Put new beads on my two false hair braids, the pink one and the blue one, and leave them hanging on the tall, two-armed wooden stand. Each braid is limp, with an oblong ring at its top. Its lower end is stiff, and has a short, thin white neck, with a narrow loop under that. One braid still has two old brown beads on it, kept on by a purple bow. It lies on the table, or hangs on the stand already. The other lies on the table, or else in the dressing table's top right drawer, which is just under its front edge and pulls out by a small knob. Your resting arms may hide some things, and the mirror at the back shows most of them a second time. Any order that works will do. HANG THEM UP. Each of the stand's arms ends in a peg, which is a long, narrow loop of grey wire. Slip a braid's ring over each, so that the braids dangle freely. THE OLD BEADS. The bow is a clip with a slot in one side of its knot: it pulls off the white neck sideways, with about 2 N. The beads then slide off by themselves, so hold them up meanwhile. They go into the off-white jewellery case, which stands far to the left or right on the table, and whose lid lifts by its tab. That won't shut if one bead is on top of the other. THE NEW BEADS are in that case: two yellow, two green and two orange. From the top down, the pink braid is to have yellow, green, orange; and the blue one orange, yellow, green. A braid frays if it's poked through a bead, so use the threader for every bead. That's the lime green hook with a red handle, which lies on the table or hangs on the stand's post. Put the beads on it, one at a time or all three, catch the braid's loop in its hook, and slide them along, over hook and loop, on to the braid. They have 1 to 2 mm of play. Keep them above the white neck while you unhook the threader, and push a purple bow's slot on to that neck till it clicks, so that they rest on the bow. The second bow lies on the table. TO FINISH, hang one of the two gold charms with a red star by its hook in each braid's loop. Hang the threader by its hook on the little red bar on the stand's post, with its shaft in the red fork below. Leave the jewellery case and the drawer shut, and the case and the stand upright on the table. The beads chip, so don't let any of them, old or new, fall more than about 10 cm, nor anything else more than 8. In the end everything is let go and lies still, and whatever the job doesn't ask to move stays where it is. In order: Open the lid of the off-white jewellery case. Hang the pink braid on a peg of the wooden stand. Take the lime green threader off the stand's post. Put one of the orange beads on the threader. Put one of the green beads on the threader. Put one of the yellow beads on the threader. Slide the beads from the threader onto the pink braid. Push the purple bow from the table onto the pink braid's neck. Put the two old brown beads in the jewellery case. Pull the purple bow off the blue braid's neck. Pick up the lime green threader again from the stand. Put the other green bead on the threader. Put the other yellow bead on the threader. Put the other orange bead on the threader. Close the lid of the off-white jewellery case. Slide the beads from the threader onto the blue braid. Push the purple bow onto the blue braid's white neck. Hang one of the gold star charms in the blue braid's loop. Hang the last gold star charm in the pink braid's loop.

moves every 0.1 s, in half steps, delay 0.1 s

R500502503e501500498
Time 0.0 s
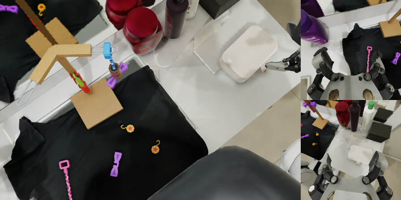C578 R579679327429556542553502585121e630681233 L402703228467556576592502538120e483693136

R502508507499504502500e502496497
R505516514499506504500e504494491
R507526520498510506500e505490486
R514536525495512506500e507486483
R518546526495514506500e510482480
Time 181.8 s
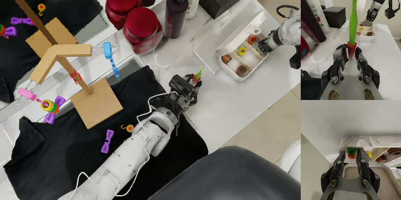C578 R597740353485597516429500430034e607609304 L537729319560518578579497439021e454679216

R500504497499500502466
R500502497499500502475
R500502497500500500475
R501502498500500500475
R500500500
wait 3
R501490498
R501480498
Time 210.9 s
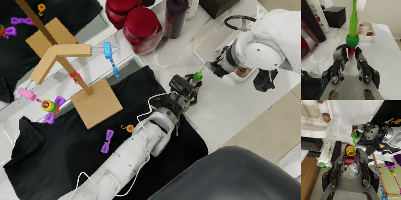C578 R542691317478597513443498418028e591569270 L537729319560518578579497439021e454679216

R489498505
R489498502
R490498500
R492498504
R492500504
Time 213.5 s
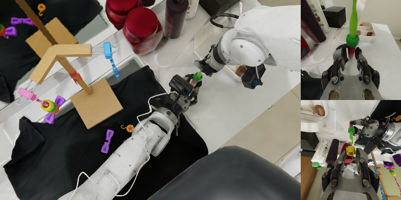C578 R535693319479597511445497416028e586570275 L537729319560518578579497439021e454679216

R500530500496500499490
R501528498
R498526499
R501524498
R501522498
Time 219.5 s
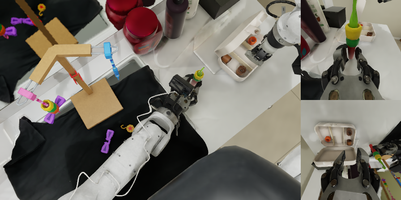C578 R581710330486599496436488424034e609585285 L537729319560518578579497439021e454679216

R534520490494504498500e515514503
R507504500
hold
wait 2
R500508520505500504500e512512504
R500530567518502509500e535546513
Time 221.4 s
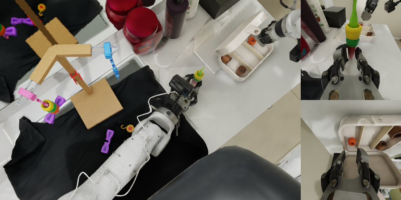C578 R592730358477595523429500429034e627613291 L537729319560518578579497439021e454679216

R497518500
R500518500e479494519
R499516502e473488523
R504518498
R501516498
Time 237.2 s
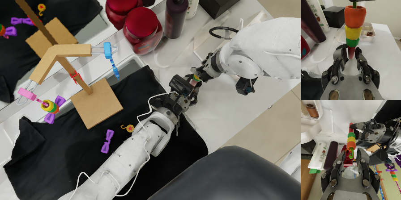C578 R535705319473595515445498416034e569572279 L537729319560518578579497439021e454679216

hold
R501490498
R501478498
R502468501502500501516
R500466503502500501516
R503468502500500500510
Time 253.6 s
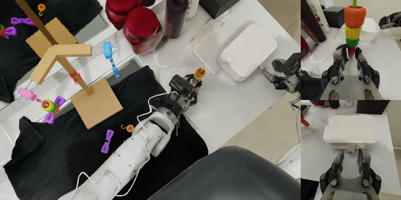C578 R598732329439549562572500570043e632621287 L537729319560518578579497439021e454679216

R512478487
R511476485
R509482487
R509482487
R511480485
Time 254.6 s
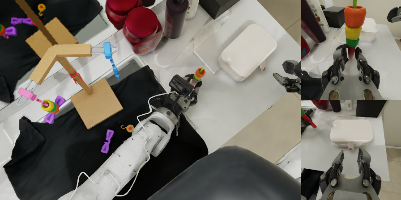C578 R602723325439549562572500570043e630613287 L537729319560518578579497439021e453679216

L494498498500502500490e494498498
L476496492504508498490e479494495
L449490485508516496490e461488486
L422490475510520497490e444482479
L397486464508522496490e431476472
L384478452505524494490e426470466
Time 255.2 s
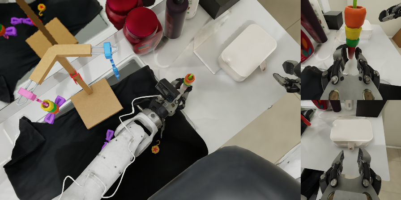C578 R602723325439549562572501570043e630613287 L526727314571512569570497429021e445677212

L375468440502524491490e425464460
L370460437499524487490e428460457
L373454436497522488490e436460458
L379458441493516490490e445462457
L396456449493510490490e452466460
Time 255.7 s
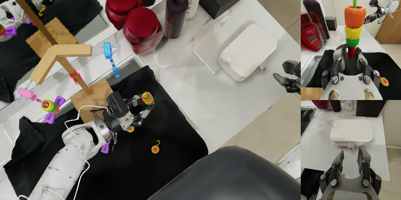C578 R602723325439549562572501570043e630613287 L496718297586504551551490415021e428668203

L422462460494508491490e466472468
L453476476498504493490e481482481
L479490492e493492492
L495498496
hold
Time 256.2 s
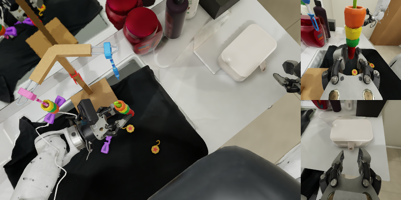C578 R602723325439549562572501570043e630613287 L483712289588500547546484413021e422663197

hold
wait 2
L495512511499498504490e504500508
L482542539497490510490e517506527
L466570570499480519490e533510549
L457580582499478524490e542512558
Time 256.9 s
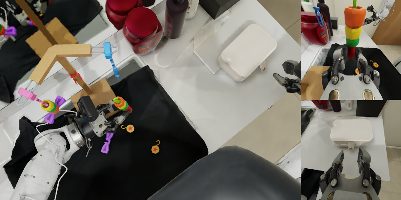C578 R602723325439549562572501570043e630613287 L480717295585504552552486416021e424664200

L456566577501480526490e543510554
L468538554504486518490e530506537
L486516522501496508490e514502518
L496504505
hold
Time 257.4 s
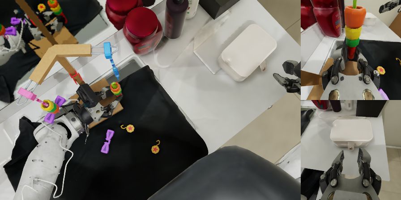C578 R602723325439549562572501570043e631613286 L473728308577516561563494422021e431666209

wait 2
R457492498501490508500e506504495
R363466494505470531500e519514481
R296432491510454547500e528526476
R328428495513462539500e523524479
R420458504509484519500e510512490
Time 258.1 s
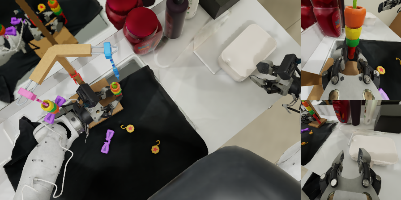C578 R576716322418533547553511584043e634615284 L473728308577516561563495422021e431665210

R479486505504496505500
R496498502
R496498502
R498496503
R498496503
hold
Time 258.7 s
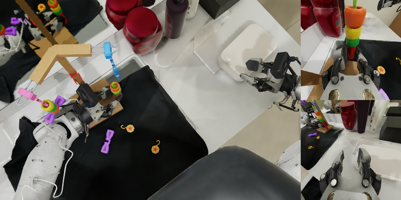C578 R570713322414528544548511587043e635617283 L473728308577516561563495422021e431665210

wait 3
R488506499e502508501
R456522492499494502500e505532506
R409538485496486505500e506562512
R366544483497480508500e502588521
R330538482501474508500e489606529
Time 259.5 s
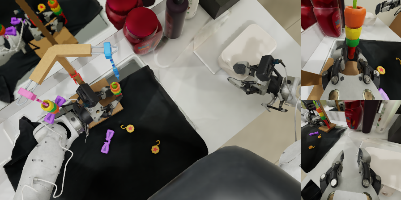C578 R557719320412528537542513590043e635625285 L473728308577516561563495422021e431665210

R305524478504470508500e474614535
R293504477508470509500e455612541
R293482477514472508500e440602545
R306466474515474506500e430584545
R333456474514478505500e430564541
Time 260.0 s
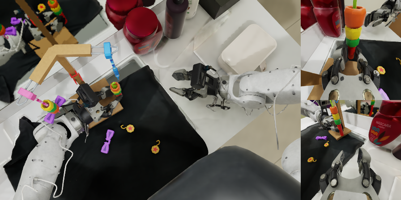C578 R509723314404524515518508598043e626651293 L473728308577516561563495422021e431665210

R374458479512482504500e440544531
R424470489509490504500e461524519
R470488497e484510508
R494500498
R501504498
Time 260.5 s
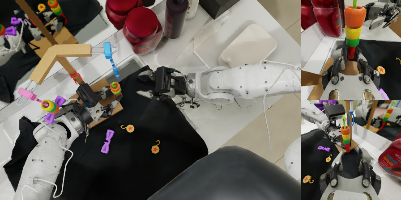C578 R487716310402520507507500600043e615660299 L473728308577516561563495422021e431666210

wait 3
L498502509
L500504517
L507504518
L514504515
L517502515
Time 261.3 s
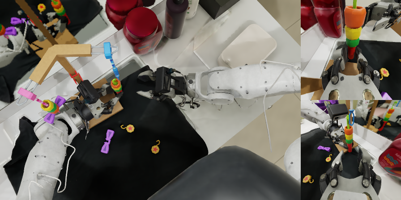C578 R487716310402520507507500600043e615660299 L473728311577516561563495422021e434666212

L518502513
L518502513
L518502513
L518500513
L518500513
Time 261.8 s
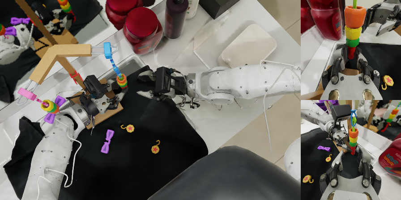C578 R487716310402520507507500600043e615660299 L478728314578516561563495422021e438667215

L515502511
L511502505
L504508501e505498506
L501512498
L495514494
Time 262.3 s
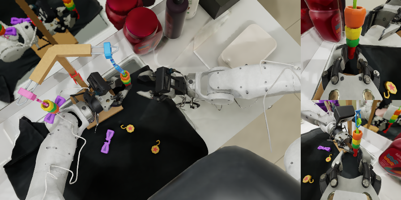C578 R487716310402520507507500600043e615660299 L480729317577515562563495422021e440668217

L490510490
L487510488
L485508484
L485506487
L489504487
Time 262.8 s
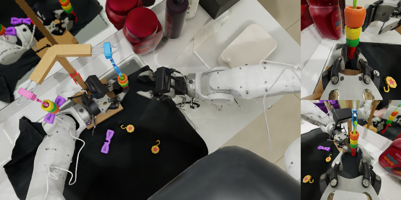C578 R487716310402520507507500600043e615660299 L478730314577516561563495422021e440668217

R490508500 L493502490
R482516501 L493502492
R483514503500500497500 L496502495
R485514504 L498502496
R482510504 L498502496
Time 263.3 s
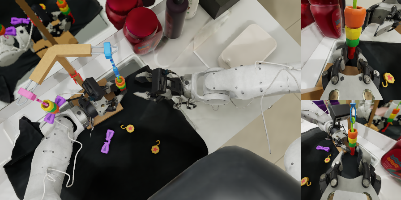C578 R484719310403521507507501600043e613662300 L476731313577516561563495422021e439668216

R479510505
R482510504
R484508505
R489504505
R489502505
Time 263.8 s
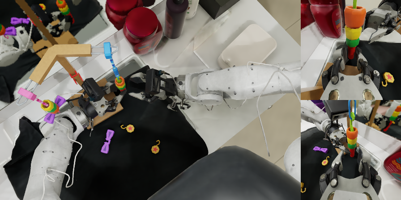C578 R480722310403521507507501600043e609665301 L476731313577515561563495422021e439668216

R488500503
R485500504 Le496490505
R486498505 Le496490505
R488498506 L503502500
R488498506
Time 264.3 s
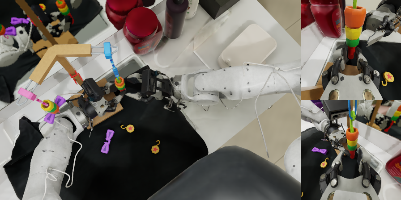C578 R477723310403522507507501600043e607667301 L476731313578516561562495422021e439667216

R489498505
R491496506
R492496507
R492496507
R491496506
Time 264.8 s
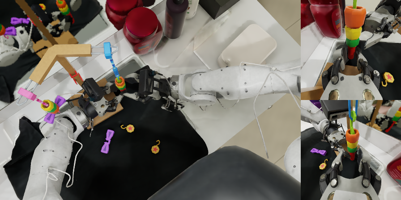C578 R475723310403522507507501600043e605668301 L476731313578515561563494422021e439667216

R489494505
R488494506
R490494507
R490496507
R489496505
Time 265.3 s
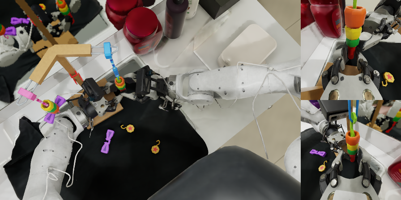C578 R473723310403522507507501600043e604668302 L476731313577515561563495422021e439667216

R491494506
R495494506
R498494506
R498496503
R498496503
R498496503
R499496504
R499498502
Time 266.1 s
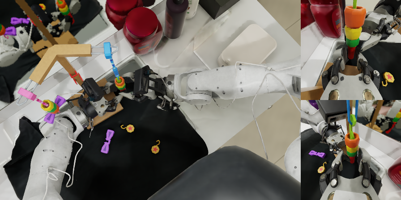C578 R472723311403522507507500600043e603669302 L476731313577515561563495422021e439667216

R499498502
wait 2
R500498500
R500498500500498500460
R500498500500498500460
R500500497500500500470
R501500496500500500472
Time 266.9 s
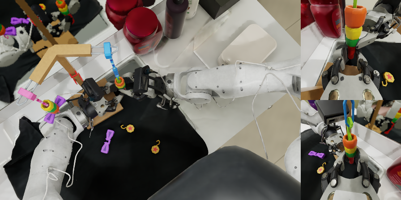C578 R472722312403521507507500600029e603669302 L476731313577515561563495422021e439667216

R501500496500500500472
R501502496498498499472
R500490497
R500478497
R500478497
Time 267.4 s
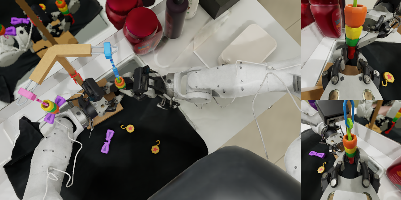C578 R472721312403523507507501600029e603668302 L476731313578515561562495422021e439667216

R497474498
R497470498
R497464498
R497464498
R498464499
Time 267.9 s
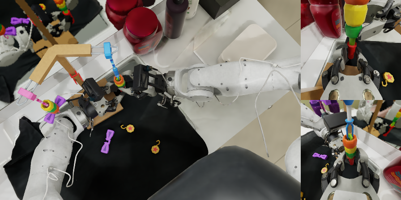C578 R472716311403523506507501600029e605665303 L476731313578515561562495422021e439667216

R497462500
R497464500
R499464502
R498464503
R496458502
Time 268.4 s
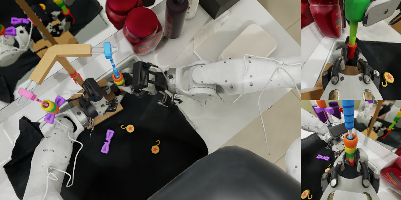C578 R472709311403523506507501600029e607663303 L476731313578515561562495422021e439667216

R498464503
R498462503
R498464503
R498464503
R499466504
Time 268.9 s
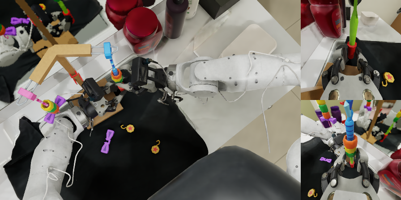C578 R472701311403523506506501600029e609660303 L476731313577516561563495422021e439667216

R499466504
R499464504
R499464504
R498464506
R498466506
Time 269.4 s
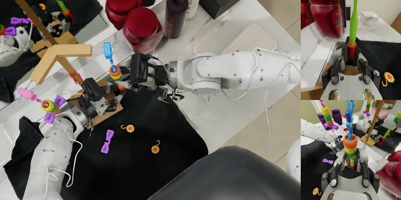C578 R472693311403522506506501600029e610657304 L476731313577515561563495422021e439667216

R500466507
R501466506
R501464506
R498476506
R498488506
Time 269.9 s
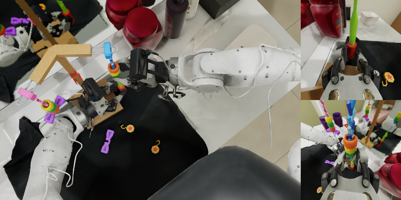C578 R472686311403522505506501600029e611655304 L476731313577516561563495422021e439667216

R501496506
R501496506
R501496506
R499496504
R499496504
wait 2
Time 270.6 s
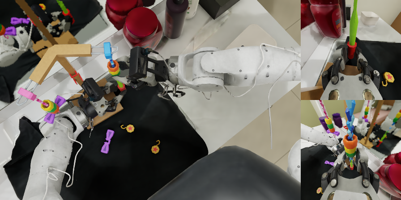C578 R472685311403522506506501600029e611655304 L476731313577516561563495422021e439667216

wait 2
L500494500
L500488500
L502482501
L503478502
L497478500
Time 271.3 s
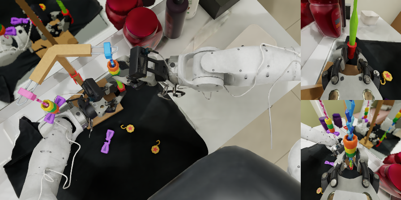C578 R472685311403522506506501600029e611655304 L476730312577517561563495422021e436666215

L492484497
L486488495
L489488495
L489490495
L494490495
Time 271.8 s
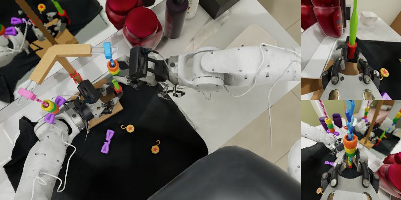C578 R472685311403522506506501600029e611655304 L473729310577517561563495422021e433664214

L494490495
L494490495
L492492497
L496492499
L499492502
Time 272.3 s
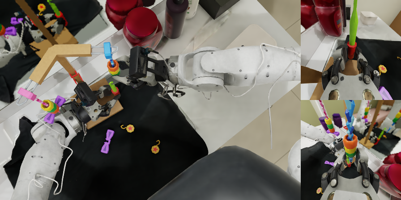C578 R472685311403522506506501600029e611655304 L471728308577517561563495422021e432663213

L499492502
L502492501
L500492503
L500494503
L500496503
hold
